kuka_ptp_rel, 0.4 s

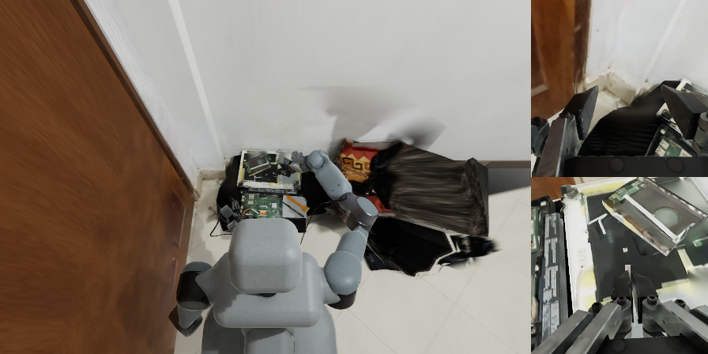R joints -6 65 -37 50 25 -14 -54, 637 -41 263, 18 66 -73, 97 -26 0, 4. L joints 76 -72 6 -118 -27 -4 -72, 435 218 363, 83 46 -31, 54 -80 27, 65. Camera -111 -15 1631, 47 2 -88, 0 -100 -2

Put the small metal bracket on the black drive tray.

R: PTP_REL {A1 -2.32, A2 3.68, A3 3.18, A4 1.97, A5 2.18, A6 -7.13, A7 10.18}
R: GRIP(0.0)
L: GRIP(64.3)
